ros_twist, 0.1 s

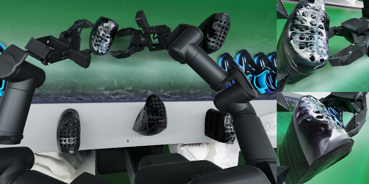R 465 179 83, -5 85 -52, 84 -24 -48, 108. L 481 249 111, 37 -62 -70, -81 16 -57, 108. Camera 298 208 877, -7 -20 -98, 1 -98 19

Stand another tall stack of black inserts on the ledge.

right_twist: {linear: {x: 0.026, y: -0.034, z: -0.057}, angular: {x: -0.11, y: 0.04, z: 0.01}}
right_gripper: {position: 0.108}
left_twist: {linear: {x: -0.062, y: -0.087, z: 0.023}, angular: {x: -0.12, y: 0.01, z: -0.02}}
left_gripper: {position: 0.108}
